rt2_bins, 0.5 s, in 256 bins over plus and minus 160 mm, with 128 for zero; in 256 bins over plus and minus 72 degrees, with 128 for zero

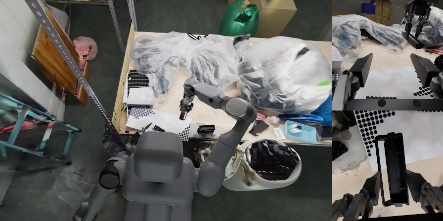R 505 -131 175, -4 2 -100, 26 97 1, 42. L 367 75 171, 83 -56 2, -56 -82 13, 62. Camera -109 -20 1342, 46 2 -89, 9 -100 2

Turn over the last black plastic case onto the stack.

0 124 112 124 121 120 150 163 144 180 128 128 129 132 73
